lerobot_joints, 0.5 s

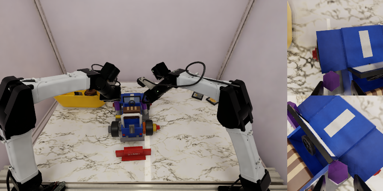R joints 38 128 114 -42 -19 -8, 418 -16 124, 23 57 -78, 80 -57 -18, 37. L joints -36 109 91 -41 -6 -32, 407 142 138, 49 -19 -85, -7 -98 18, 39. Camera -161 -1 647, 76 0 -65, 0 -100 1
{"right_j1.pos": 37.9, "right_j2.pos": 128.2, "right_j3.pos": 114.1, "right_j4.pos": -41.8, "right_j5.pos": -18.6, "right_j6.pos": -8.1, "right_grip.pos": 39, "left_j1.pos": -35.6, "left_j2.pos": 109.1, "left_j3.pos": 91.4, "left_j4.pos": -41.4, "left_j5.pos": -6.2, "left_j6.pos": -31.6, "left_grip.pos": 42}

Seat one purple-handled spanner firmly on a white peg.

{"right_j1.pos": 39.1, "right_j2.pos": 130.5, "right_j3.pos": 115.6, "right_j4.pos": -41.0, "right_j5.pos": -16.6, "right_j6.pos": -6.4, "right_grip.pos": 40, "left_j1.pos": -35.2, "left_j2.pos": 110.9, "left_j3.pos": 89.0, "left_j4.pos": -38.8, "left_j5.pos": -6.2, "left_j6.pos": -31.6, "left_grip.pos": 42}
